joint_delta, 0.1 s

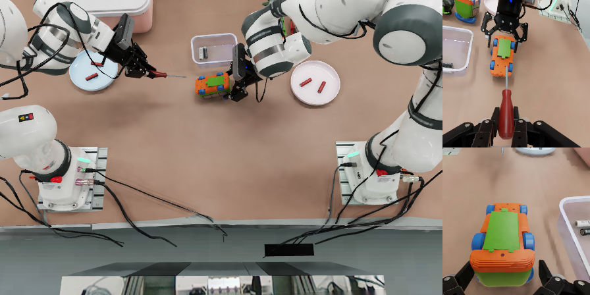R joints 51 23 6 -131 122 157 -152, 287 -28 39, 2 68 -73, 100 -2 1, 89. L joints 19 -15 -48 -157 -75 125 113, 284 216 159, -18 -65 -74, -97 0 24, 24. Camera -242 -14 1030, 28 0 -96, -2 -100 -1

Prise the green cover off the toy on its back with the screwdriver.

R527453530499258606779501 L495487504500500490482477
